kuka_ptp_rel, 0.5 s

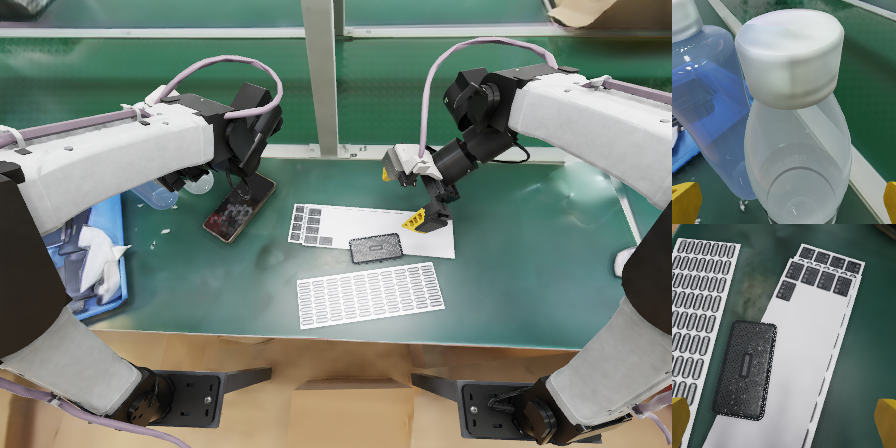R joints 14 115 87 -66 -43 -94, 326 -98 118, -21 66 -72, 96 30 -1, 93. L joints -23 111 78 -50 -67 -78, 402 298 161, 40 83 -38, 89 -46 -6, 93. Camera 70 -4 579, 41 3 -91, 3 -100 -2

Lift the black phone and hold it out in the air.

R: GRIP(94.0)
L: PTP_REL {A1 -1.88, A2 -13.94, A3 -19.90, A4 23.54, A5 8.01, A6 23.66}
L: GRIP(94.0)
